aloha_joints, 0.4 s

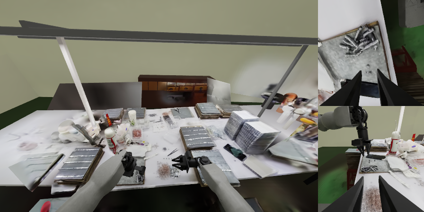R joints -12 -21 20 71 -24 13 79, 541 -63 143, 0 100 0, 100 0 0, 28. L joints 13 37 -31 -100 -52 17 85, 505 222 86, 9 -4 -99, -97 23 -10, 29. Torso joints -206. Base. Camera 150 57 828, 86 -2 -52, -1 -100 2
[0.220, 0.640, -0.540, -1.745, -0.914, 0.304, 1.489, 0.32, -0.217, -0.360, 0.341, 1.239, -0.412, 0.221, 1.385, 0.31, -0.206, 0.000, 0.000, 0.000]

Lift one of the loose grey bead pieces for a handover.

[0.324, 0.652, -0.633, -1.591, -0.869, 0.129, 1.494, 0.32, -0.221, -0.368, 0.375, 1.239, -0.420, 0.222, 1.363, 0.31, -0.206, 0.000, 0.000, 0.000]
